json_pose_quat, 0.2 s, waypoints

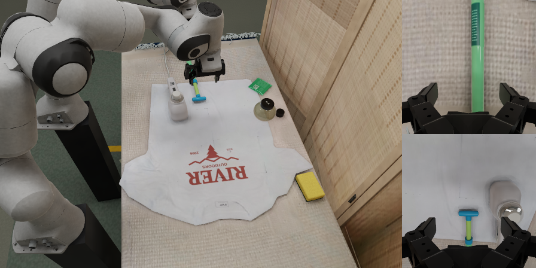R 550 129 213, 0 17 -99, -100 -1 0, 85. L 562 515 95, 4 -19 -98, -100 0 -4, 80. Camera 371 -687 995, 12 59 -80, 98 -19 1
{"right": {"position": [0.550, 0.129, 0.213], "rotation": [0.061, -0.708, 0.701, 0.059], "gripper": 0.085}, "left": {"position": [0.562, 0.515, 0.095], "rotation": [0.053, 0.703, -0.705, 0.079], "gripper": 0.080}}

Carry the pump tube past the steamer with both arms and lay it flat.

{"left": {"position": [0.554, 0.514, 0.126], "rotation": [0.065, 0.708, -0.700, 0.062]}}
